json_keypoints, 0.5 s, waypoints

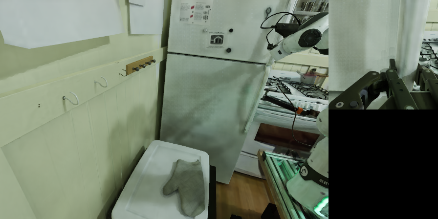R 620 83 805, 98 -1 -21, -1 -100 0, 28. Camera -536 468 871, 87 20 -46, 26 -96 8
{"arm": {"points": [502.9, 83.9, 830.5, 620.4, 106.9, 805.0, 620.0, 58.6, 805.2]}}

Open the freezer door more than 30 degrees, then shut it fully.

{"arm": {"points": [451.8, 99.5, 830.2, 569.6, 97.8, 805.1, 567.6, 77.9, 805.2]}}
